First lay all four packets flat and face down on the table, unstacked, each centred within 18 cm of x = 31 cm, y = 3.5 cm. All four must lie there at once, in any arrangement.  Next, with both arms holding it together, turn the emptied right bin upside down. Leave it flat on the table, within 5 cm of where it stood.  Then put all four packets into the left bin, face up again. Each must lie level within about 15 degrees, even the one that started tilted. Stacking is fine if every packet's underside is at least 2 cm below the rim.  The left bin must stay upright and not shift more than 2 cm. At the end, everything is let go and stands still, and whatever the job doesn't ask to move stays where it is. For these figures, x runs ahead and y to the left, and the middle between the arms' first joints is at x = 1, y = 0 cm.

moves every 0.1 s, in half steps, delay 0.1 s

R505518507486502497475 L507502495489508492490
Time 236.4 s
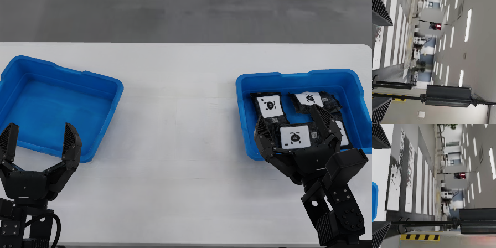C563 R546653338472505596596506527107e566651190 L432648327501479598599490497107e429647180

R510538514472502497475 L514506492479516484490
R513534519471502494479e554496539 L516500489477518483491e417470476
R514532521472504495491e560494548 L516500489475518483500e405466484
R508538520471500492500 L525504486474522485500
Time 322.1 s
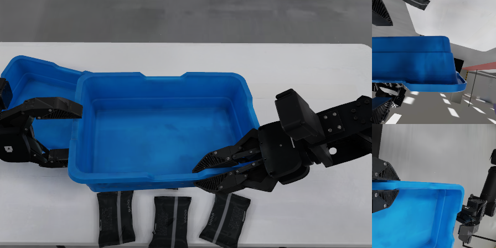C563 R505636289416553488487502599015e618603236 L465639311598514513510404526107e375610238

L516506499
L518506499
L515504497
L509504498
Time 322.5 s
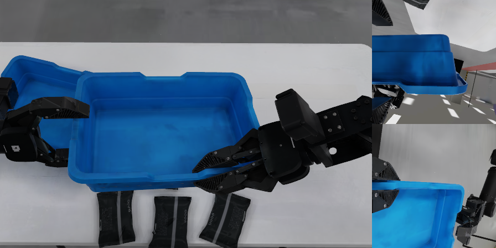C563 R505636289416553488487502599015e618603236 L467640311598514513510404526107e375610238

L505504497
L503504496
L503504496
L503504496
L500504498
hold
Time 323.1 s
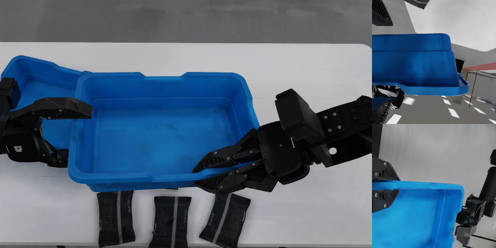C563 R505636289416553488487502599015e618603236 L468640311598514512511404526107e375610238

hold
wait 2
L500500500500500500460
L500500500500500500460
L500500500500500500460
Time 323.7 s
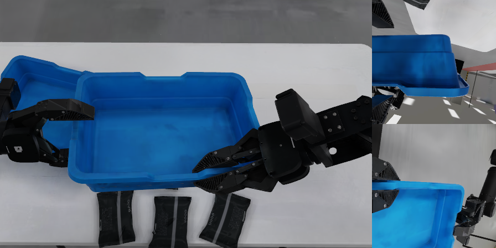C563 R505636289416553488487502599015e618603236 L468640311598514512511404526085e375610238

L500500500500500500460
L500500500500500500460
L500500500500500500460
L500500500500500500460
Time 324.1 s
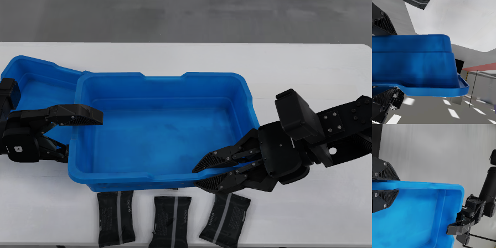C563 R505636289416553488487502599015e618603236 L468640311598514512511404526079e375610238

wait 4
R500500500498500500540
R500500500498500500540
R502504500498500500540
R504506499498500500540 L502494500
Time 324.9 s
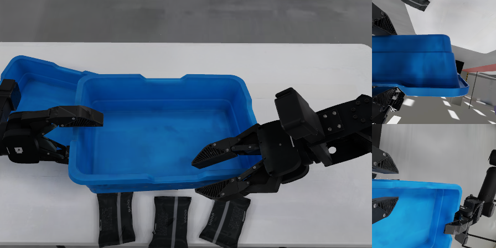C563 R504635289416553487486502599051e618603236 L468641310598515512511404526079e375611238

R502504498498500500540 L502494500
R502504500498500500540 L502494502
R502502500500500500530 L500496502
R500502500500500500517
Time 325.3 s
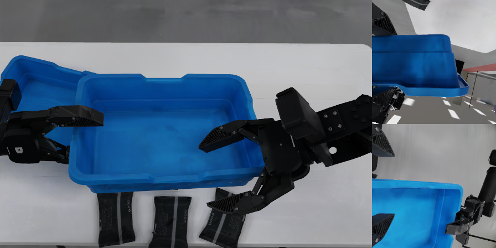C563 R505635289416553487486503599099e618604236 L468641310598515512511404526079e375611238

R500502500500500500507
hold
hold
hold
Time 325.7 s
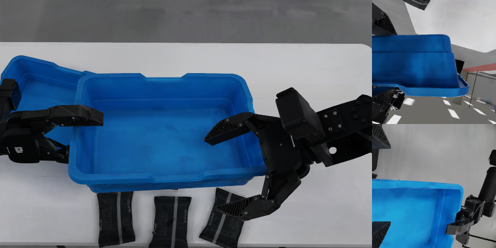C563 R505636289416553487486503599107e618603235 L468641311598514512511404526079e375610238

hold
R514490503
R530482504
R547468511494504501500 L500494498
R554458514489506502500 L499488496502502498490
R540468516494506501500 L499492496
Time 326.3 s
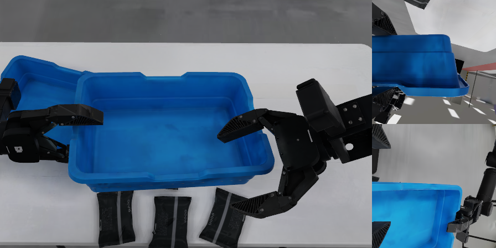C563 R512630290415551485487508599107e620599233 L468639310598514512510404525079e375610238

R537464519485508503500 L497486495506502499490
R543454518474512507500 L498478491508502500490
R533464521485510503500 L498482491
R529468518483510503500 L500486492504502499490
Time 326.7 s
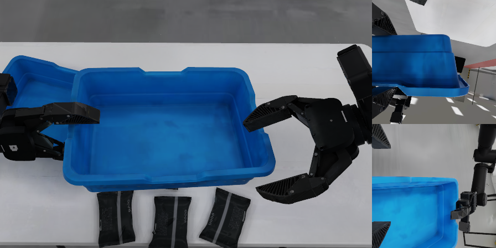C563 R520624293413547485494519598107e622595232 L467636309599513512510403521079e374609237

R534458515472512507500 L498480489507504497490
R539454522470514508500 L498472487509504498490
R535456521470514508500 L498472489509504498490
R527462517468514508500 L496472489509504498490
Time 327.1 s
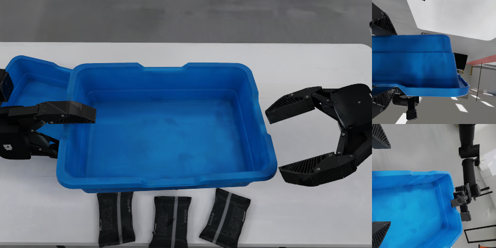C563 R526616296409539483500541591107e622593233 L467630308599510510508402516079e373607237

R522466514468512510500 L496474487509504498490
R516470513468512510500 L498474487511502498490
R512476510468512508500 L498474487509504498490
R506482509468512508500 L496474489509504498490
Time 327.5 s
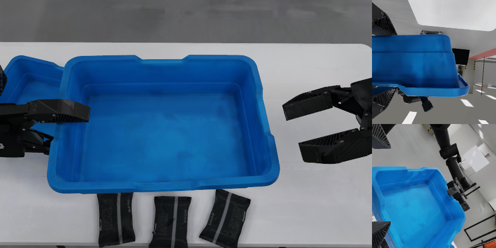C563 R530611298406529483505562578107e621593235 L467624305599507508506401509079e372606236

R503486507468512510500 L496472491509504498490
R501490504468512510500 L498472489509504498490
R501492504466512508500 L498474487509504498490
R499492504466512508500e494512509 L498472487509502498490
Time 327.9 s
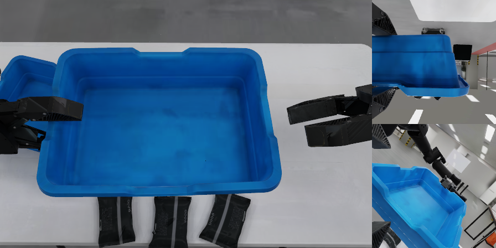C563 R530609299403519486507580560107e620594236 L466618304600504506504400502079e372604235

R499490504468512510500 L496474489509502498490
R501490504468512510500 L498474489509504498490
R501494506466512508500 L498476489509504498490
R501496504468510508500 L498476489509504498490e494482497
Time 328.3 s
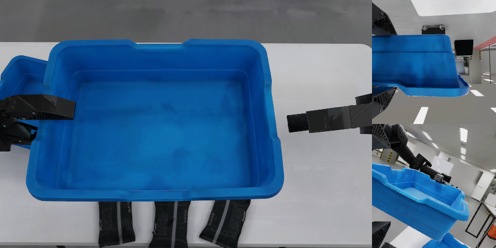C563 R530607299401510491506592538107e620596237 L466613302600501504502400495079e371602234

R504496503474508507500 L498480491509502498490e493480497
R504498503479506504500 L499486494506502499490
R502498502487504502500e505482497 L499494496
R502498502489504502500e507482495 L499492496
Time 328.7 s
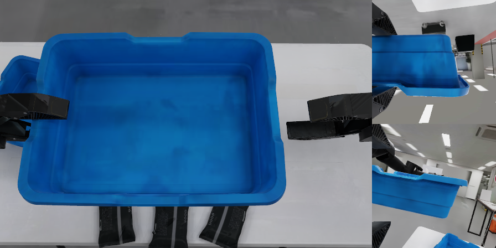C563 R530606300400505494504597523107e620595237 L466609300600500502500400491079e370600234

R500494500487504504500 L499488496504500501490
R500496500485506505500 L499486496506502499490
R502498502483506505500 L499488496
R502500500489504502500 L498494498
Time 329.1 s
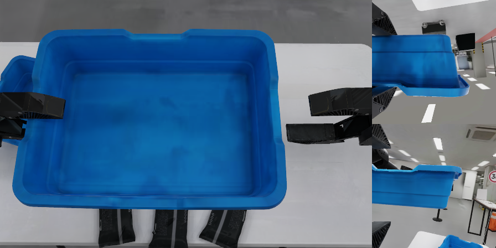C563 R530605300400501498501599513107e621593236 L465607299600499501499401488079e369599234

hold
hold
hold
hold
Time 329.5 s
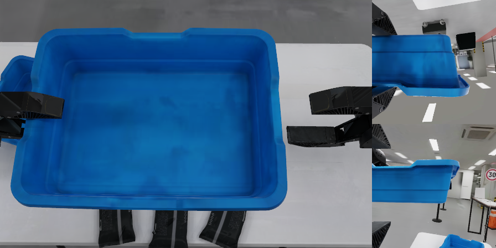C563 R530605300400501498501599511107e621593235 L465606299600499501499401488079e369599234

R472496495
R451496493498502500500
R461500491
R469504492
R466502498
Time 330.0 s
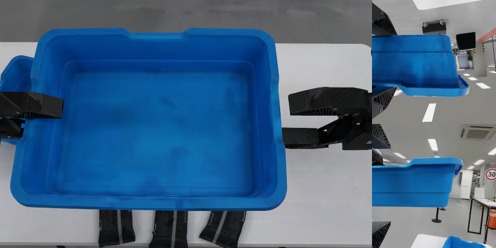C563 R522605300400502500502599511107e621593235 L465606299600499501499401488079e369599234

R464500495
R478500498
R482500499
R482500501
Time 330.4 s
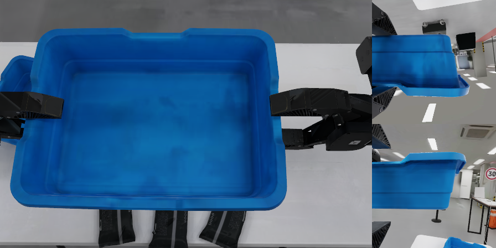C563 R517605300400502500502599510107e621594236 L465606299600499501499401488079e369599234

R480498498
R482498499
R484498497
R484498497
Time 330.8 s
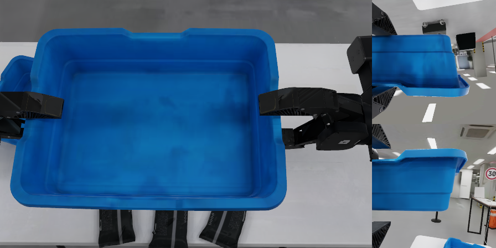C563 R514605299400502500502599511107e620595237 L465606299600499501499401488079e369599234

R484498499
R490500498
R496498499
hold
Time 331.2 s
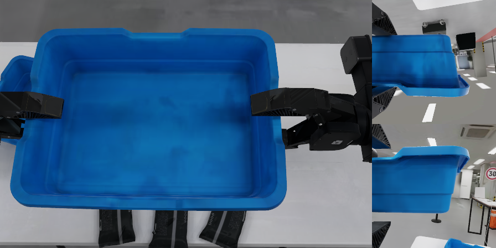C563 R512605299400502500502599510107e620596237 L465606299600499501499401488079e369599234

hold
R498500500502500500460
R498500500500500500460
R500500500500500500460
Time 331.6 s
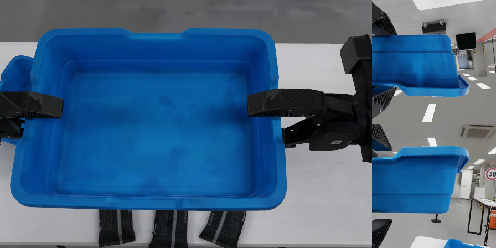C563 R512605299400502500502599511085e620596237 L465606299600499501499401488079e369599234

R500498500500500500460
R500500500500500500460
R500500500500500500460
R500500500500500500460
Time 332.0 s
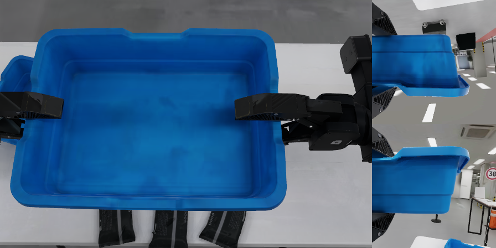C563 R512605299400502500502599511079e620596237 L465606299600499501499401488079e369599234

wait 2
R500500502502498500490
R499502504
R499500504526498501490 L502498500527500499490
R502500502551498502490 L502498498551500500490
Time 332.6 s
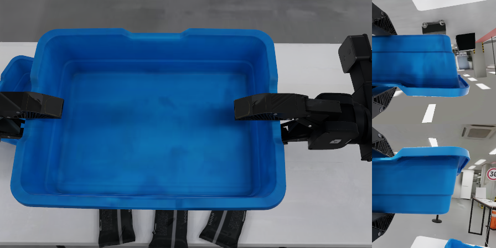C563 R512606300400502498501598519079e620596237 L465607300600499502500402481079e369599232

R502496500565498502490 L503494496565500500490
R500496498571500501490 L501496494571500499490
R501494496573500502490 L501496494573500500490
R501498494575498502490 L503500493575500500490
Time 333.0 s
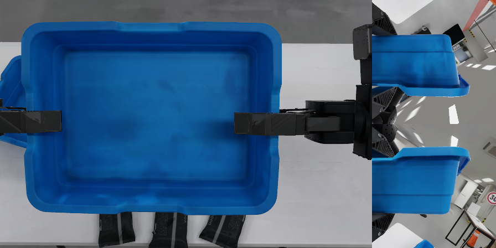C563 R512605300400502499500576565079e621596233 L465606300600499502500424434079e368600226

R501500496575498500490 L503502493575500500490
R501502496575498500490 L501502494575500500490
R501502496575498500490 L501502494575500500490
R501502496575498502490e497530485 L501502494575500500490
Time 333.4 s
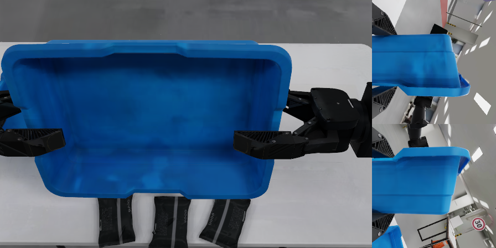C563 R512605300400502499499528596079e622597228 L465606300600499502501473404079e369607220

R503502496575498502490e492540490 L503502494575500500490
R503502496575498502490 L503502496576500498490
R500502498577498502490 L502502498576500498490
R500500498577498502490 L500500498575500500490
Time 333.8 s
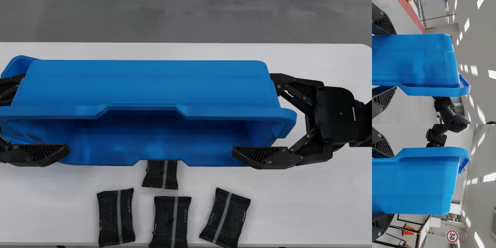C563 R512606300400502499498471596079e620605228 L465606300600499502502530405079e376620218

R500500500577498502490 L500500498577500501490
R502500500577498502490 L502502500577500501490
R502500500575498502490 L502502502575500500490
R502498500577498502490 L502500502578500499490
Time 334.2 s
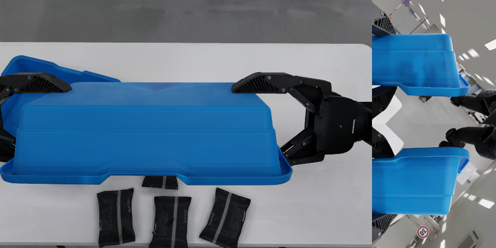C563 R512605300400501499498424565079e614616231 L465606299600499501501577436079e386632223

R502498502575500500490e448562527 L502500502575498500490
R501500504571500501490e446558528 L501500504571498499490
R501498504565500502490 L501500504565498500490
R503498507561500501490 L503498507559498499490
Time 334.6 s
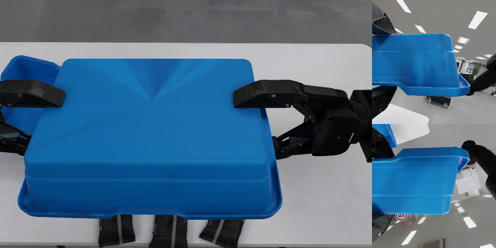C563 R512606299400501498498402518079e605625236 L465606299600499501502599483079e396639231

R502496509535502500490 L501496506533498500490
R500496508508502502490 L501496506508500500490
hold
hold
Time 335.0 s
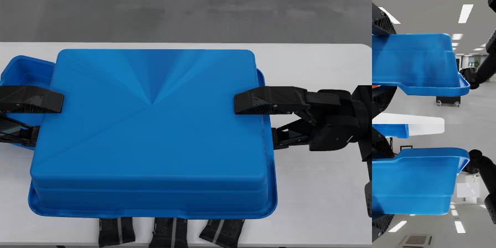C563 R512605300400501499499400503079e600629239 L465606300600499501501600498079e400640236

hold
hold
L502500500500500500529
L500500500500500500529
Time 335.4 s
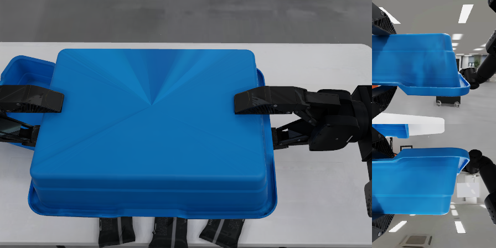C563 R512605300400501499499400503079e600629239 L465606300600499501502600498080e400640236

L500500498500500500526
L500502498500500500513
hold
hold
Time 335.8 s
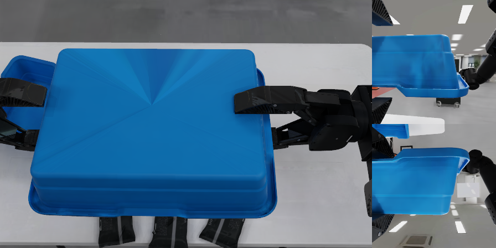C563 R512606300400501499499400503079e601629239 L465606300600498501502600498108e399639236

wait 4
R522504502500502500490 L469500500
R546510505500504498490 L441500501
R540508506 L453504503
R536526515496512497490 L467508504493496503500
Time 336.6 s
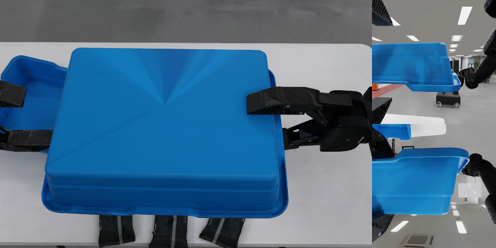C563 R518606301400502501498400503079e602628237 L457606300600498501502600498108e395637235

R541544522495520495490 L467508504487494502500
R539542520494520497490 L469508504490494500500
R537542519494520497490 L481508504488492500500e500506480
R538550524495524495490 L489510506482490501500
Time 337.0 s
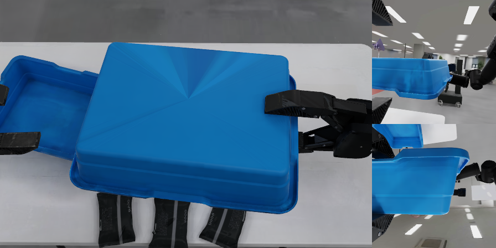C563 R525615306401505514496400506079e603630231 L452607300600499506502600490108e392636231

R538550524494524497490 L493510505480490498500
R539548522494522497490 L497510504480490498500
R540552524494524497490 L501512504476488499500
R540552526494524497490 L501512504476488499500
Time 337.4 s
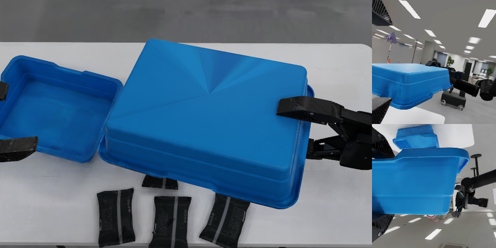C563 R533625311405509531494401511079e600635223 L451609302599500514504597475108e392637225

R540552524496524497490 L501514504478490500500
R542552524496524497490 L501514504477490502500
R540550524496524497490 L499512504478490500500
R540550524498524498490 L498510502478492500500
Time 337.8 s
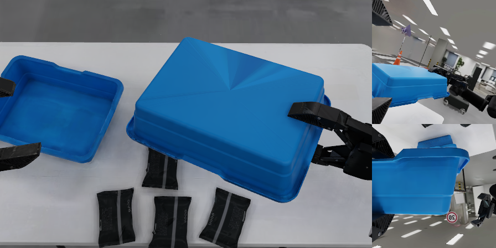C563 R541636317412513546493401514079e595640217 L451612303598502521507591460108e390637217

R542552524498524498490 L497514504476494499500
R542550524498524498490e478516477 L497512504476496499500
R542550524500524498490e477514479 L495512503476496497500
R543552522499524496490 L493510503478496498500
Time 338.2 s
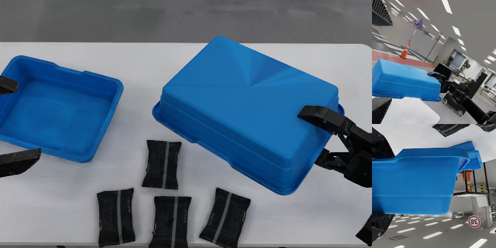C563 R550647322422515561493401516079e589645213 L451614304597505524509583444108e388635212

R541552522498522498490 L493512503478498498500
R543550522500522498490 L491510502476500497500
R542550524502524498490 L489512502476502497500
R542548524502524498490 L490512500478502498500
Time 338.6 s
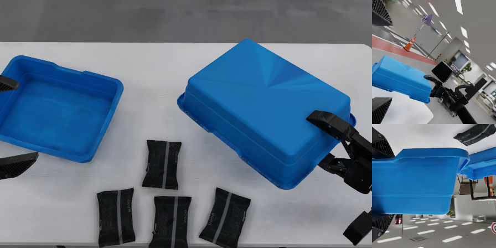C563 R558659328434517573493402517079e583648211 L449616305597507524511572432108e385632210

R542550524502522498490e494504480 L489514502476502495500
R544550525504522499490e502500478 L487514502476504495500
R539560518501520496490 L487516504476506495500
R519538508498512498490 L491510502486504499500
